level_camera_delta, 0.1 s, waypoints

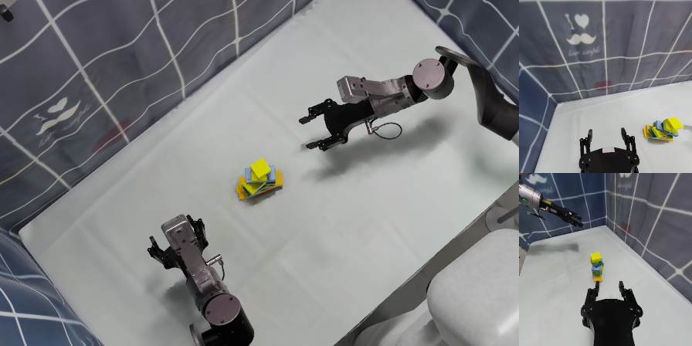R 96 1335 446, -86 46 -24, -25 3 97, 47. L -165 1307 240, -44 57 69, 85 3 52, 71. Camera 1477, 0 97 26, 100 0 0

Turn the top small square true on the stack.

R481500490500488501499
